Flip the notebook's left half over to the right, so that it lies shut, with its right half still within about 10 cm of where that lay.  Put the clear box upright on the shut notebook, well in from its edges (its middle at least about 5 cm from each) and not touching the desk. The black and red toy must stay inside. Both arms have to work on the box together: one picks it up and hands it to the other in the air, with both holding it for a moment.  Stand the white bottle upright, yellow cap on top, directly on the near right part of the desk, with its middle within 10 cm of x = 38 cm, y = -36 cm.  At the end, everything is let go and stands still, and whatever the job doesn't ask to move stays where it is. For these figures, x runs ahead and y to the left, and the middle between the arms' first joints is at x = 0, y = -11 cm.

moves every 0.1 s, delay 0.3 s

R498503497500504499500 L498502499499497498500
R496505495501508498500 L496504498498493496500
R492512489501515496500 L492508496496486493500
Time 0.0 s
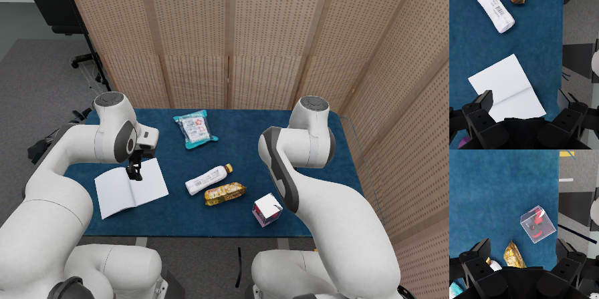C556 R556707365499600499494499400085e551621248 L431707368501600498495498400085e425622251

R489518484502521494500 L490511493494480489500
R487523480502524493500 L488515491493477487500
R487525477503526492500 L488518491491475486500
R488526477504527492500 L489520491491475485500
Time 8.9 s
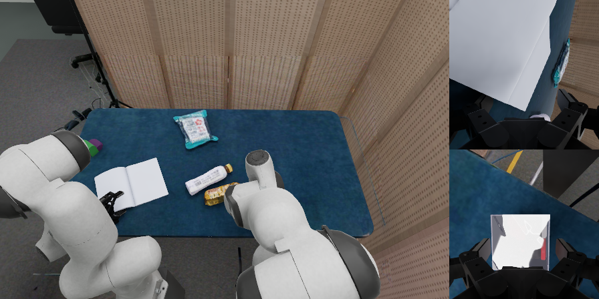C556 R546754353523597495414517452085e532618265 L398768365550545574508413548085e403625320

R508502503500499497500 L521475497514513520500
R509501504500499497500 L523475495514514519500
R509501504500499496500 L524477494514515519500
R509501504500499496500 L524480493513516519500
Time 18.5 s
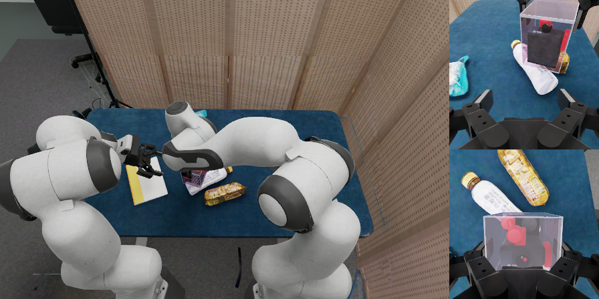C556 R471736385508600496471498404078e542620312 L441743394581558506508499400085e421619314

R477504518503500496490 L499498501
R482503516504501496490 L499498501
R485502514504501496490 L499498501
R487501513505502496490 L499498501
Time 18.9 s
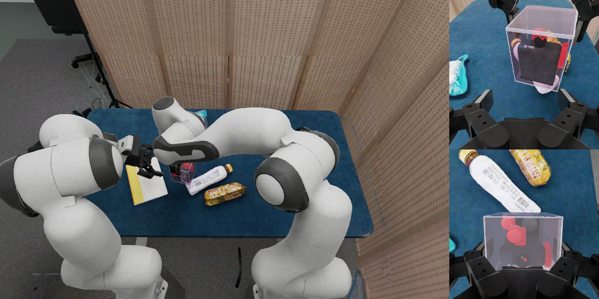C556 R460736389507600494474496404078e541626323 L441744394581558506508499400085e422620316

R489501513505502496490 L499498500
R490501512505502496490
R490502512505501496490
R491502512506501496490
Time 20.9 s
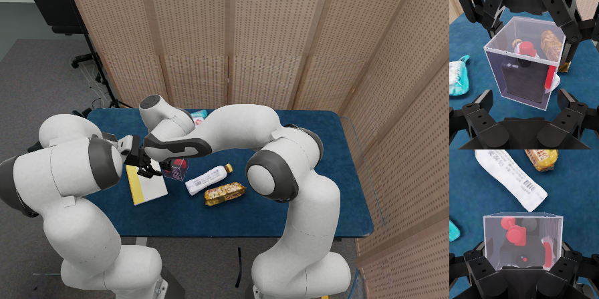C556 R452737394510599497473499404078e537631330 L441744395581558506508500400085e421620316

R501501502
hold
hold
hold
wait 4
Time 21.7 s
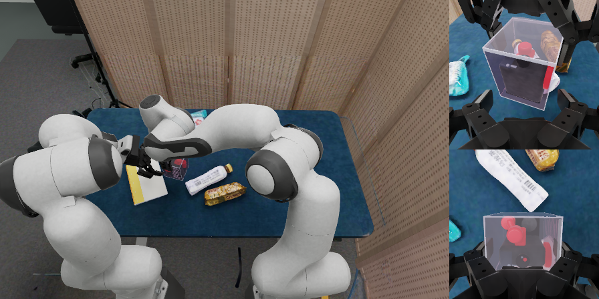C556 R452737394510599497472500404078e537631330 L441744395582558506508500400085e421620316

hold
R500500500500498500490 L501499500
R500500500500496500490
R500500500500493500490 L503499501
R500500499500490500490 L504499502
R500499499499487500490 L504499502
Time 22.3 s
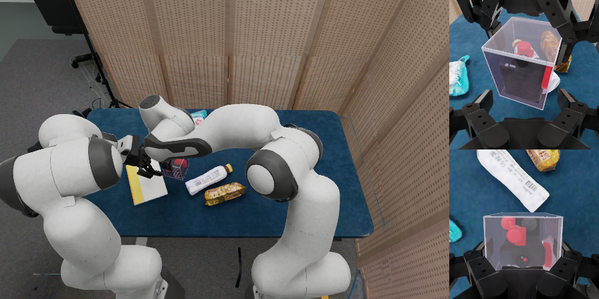C556 R452737394510599497473500404078e536631330 L441744395582558506508500400085e421620316

R501499499499486500490 L505498503
R501499499499487500490 L506498503
R500499498499488501490 L508498503
R500499498499490501490 L510499503
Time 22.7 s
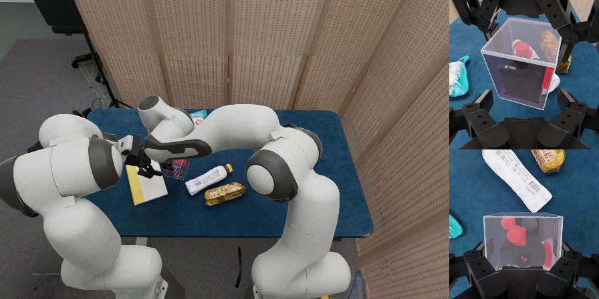C556 R452738395511599499479501402078e536631330 L441744395582558506508500400085e421620316

R500499497499491501490 L512499502
R500500498499490501490 L514499500
R501500498499489501490 L514500499
R501500498499490501490 L512500498
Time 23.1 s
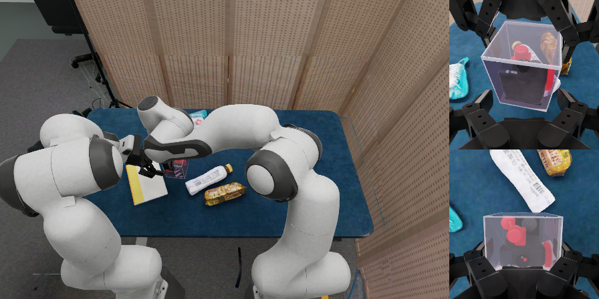C556 R452737395512599500487501401078e536631330 L443744395582557506507500400085e422620316

R499500497499489502490 L514500497
R498500496499488502490 L516500496
R497500496499488503490 L517499496
R495500495499489503490 L518499495
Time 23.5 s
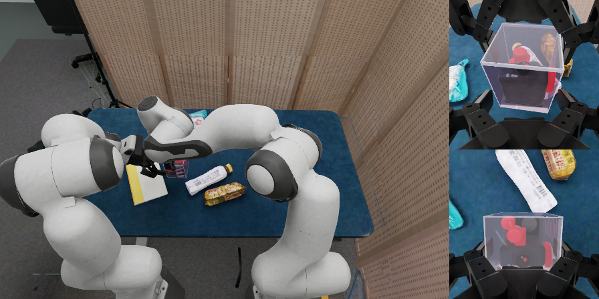C556 R453737395513599501494501400078e536631330 L444744395582557507508500400085e422619315

R496500496499490503490 L517499496
R498500498499492503490 L511500498
R500501499499494503490 L506500499
R501501499499495503490 L503501500499499502460
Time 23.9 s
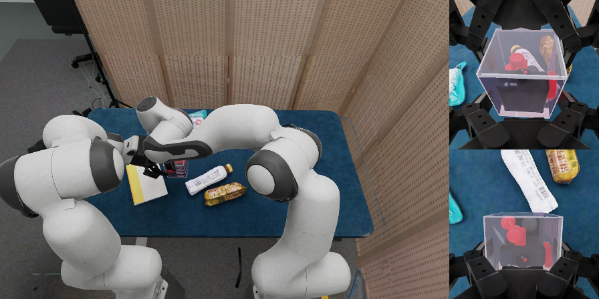C556 R453737395513599501501501400078e536631330 L448743394582556506507500400085e423619315

R501501499500496503490 L503501500499499502460
R500501499500496503490 L503501499499499502460
R500501500500497503490 L504501498499500501460
R500501500500497503490 L504501498499500501460
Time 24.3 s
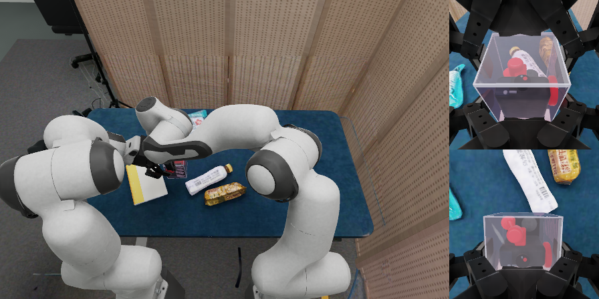C556 R452737394513599501505500400078e536631330 L449743394582556506507501400080e423619314

R500501500500497503490 L504501498499500501460
R500501500500497503490 L504501498
R500501500500497503490 L504501498
R500501500500497503490 L503501498
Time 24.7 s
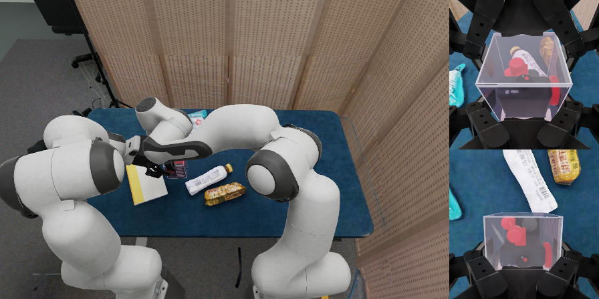C556 R452737394513599501505500400078e536631330 L449743394582556506507501400078e423619314

R500500500500497502490 L503500498
R499499500500497501490 L503500498
R498499499 L502499498
R498499499 L502499498
R498499499 L502499498
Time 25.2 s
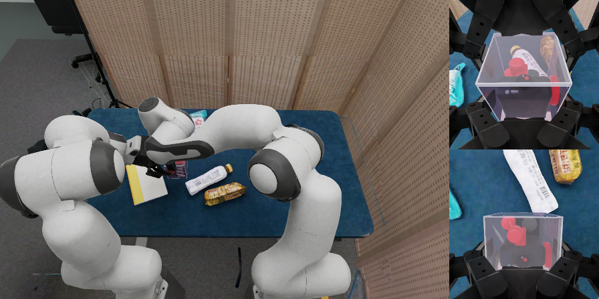C556 R453738395511599501505500400078e538631330 L449744394582557506507501400078e423619314

R498499499 L502499498
R498499499 L502499498
R498499499 L502499498
R498499499 L502499498
R498499499 L502499498
R498499499 L502499498
L502499498
L502500498
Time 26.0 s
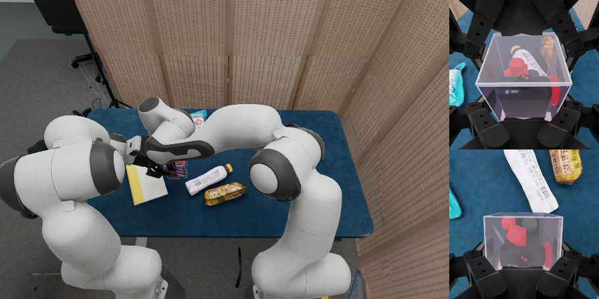C556 R453738395511599501506500400078e538631330 L449743394582557507508501400078e423619314

R499499500500498500514 L502500498
R499499500500499500507 L503500499
R499499500500499500507 L502500499
L502500499
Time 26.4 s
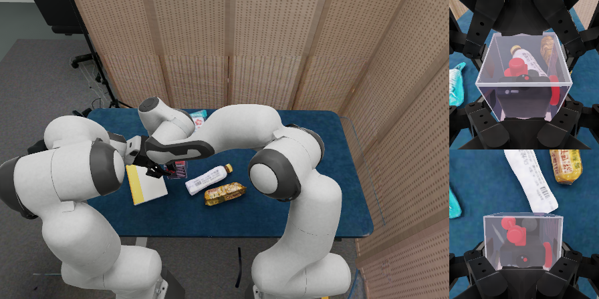C556 R453738394511599501506500400078e538631330 L449743394582557507508500400078e423619313

R502500500500504500500 L498500500
R504500501500506499500 L495500501
R505500502500507499500 L494500501
R505500502500507499500 L494500501
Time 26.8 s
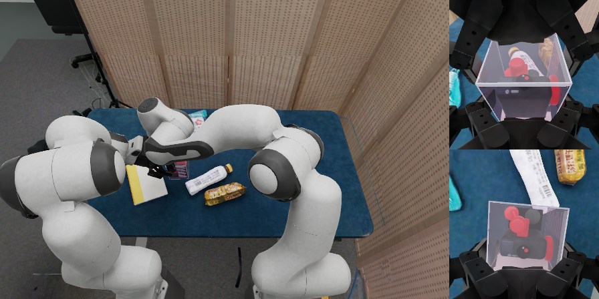C556 R451737394510599501513500401085e537631330 L451743393582557505506500400078e424619313

R505500502500507499500 L494500501
R505500502500507499500 L494500501
R505500502500507499500 L494500501
R506500502500506499500 L494500501
R507500502500505499500 L494500501
R518500502500503499500 L494500501
R528501503 L494500501
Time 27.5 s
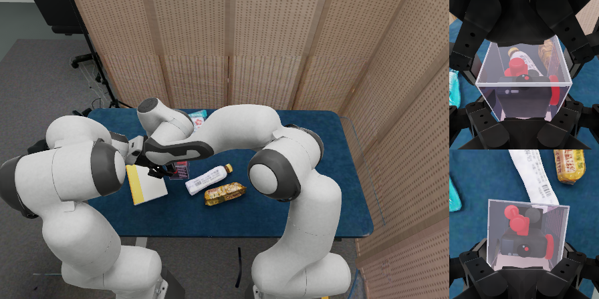C556 R451737394510599501511500401085e537631330 L451743393582557505506500400078e424619313

R541501504 L494500501
R553501504 L495500501
R560496504500499501500 L486500500
R563490504499496503500 L479501500
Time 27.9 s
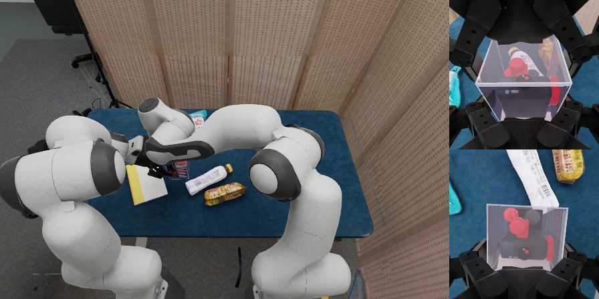C556 R453738394510600501509500400085e538631330 L451743394582557506507499400078e424619313

R559489503498493507500 L466502499
R554490502498490509500 L457503499
R544494499498490510500 L457504501
R536502493496489511500 L457506506
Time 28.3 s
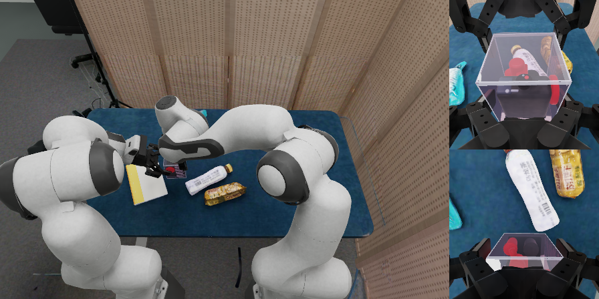C556 R464738397506600499509499400085e543627326 L447743394582557507509499400078e423619313

R531508489495489512500 L457510509
R526511488495489512500 L461513510
R526515489495489513500 L459518511
R525517490495489514500 L458521511
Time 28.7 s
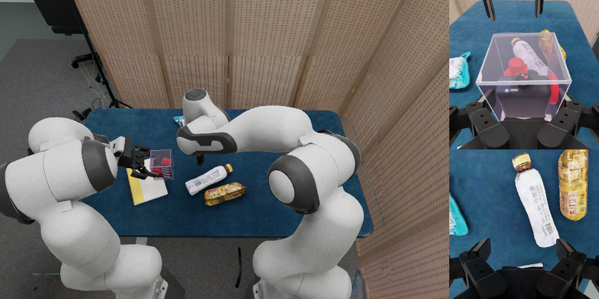C556 R477736401495600497519498402085e549623319 L434742392581558507510499400078e419619313

R521517490495489513500 L461522511500503500490
R518522489495488515500 L463530511500503500490
R512527489494488517500e525511517 L467535511501503500490
R505526489494489516500e525513520 L475534510501504499490
